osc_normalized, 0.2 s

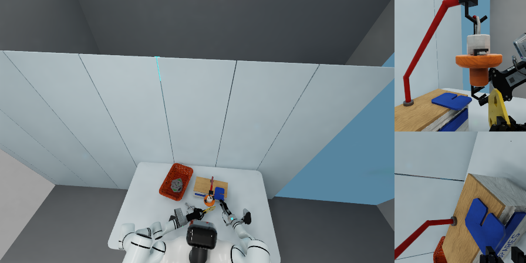R 334 -164 156, 80 36 -48, -44 -20 -88, 29. L 265 -41 169, 43 -89 -16, -90 -44 0, 5. Camera -67 14 1340, 68 2 -73, 5 -100 2

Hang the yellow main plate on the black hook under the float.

[0.006, 0.006, -0.010, 0.046, -0.106, -0.009, 0.04, 0.005, -0.007, 0.000, 0.000, 0.000, 0.000, 1.00]
